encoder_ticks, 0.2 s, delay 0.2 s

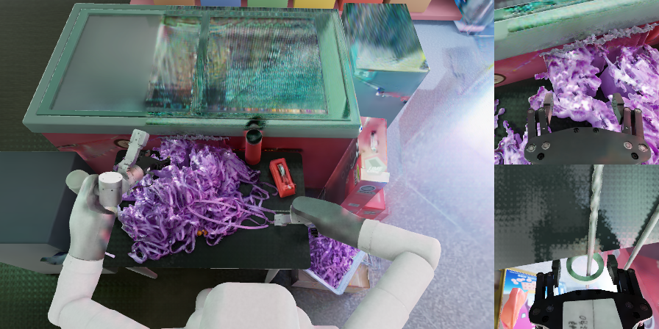R joints 84 45 -113 -103 -3 66 62, 396 -267 1, 14 -34 -93, 99 -1 15, 57. L joints -31 54 15 -101 -64 61 2, 566 312 218, 76 -23 -60, -29 -96 0, 70. Camera 52 11 1128, 47 -1 -88, 1 -100 1
3006,2556,765,871,2018,2800,2751,57,1695,2664,2221,904,1321,2743,2070,70

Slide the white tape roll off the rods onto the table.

3014,2547,746,876,2040,2799,2728,38,1695,2664,2221,904,1321,2743,2070,70
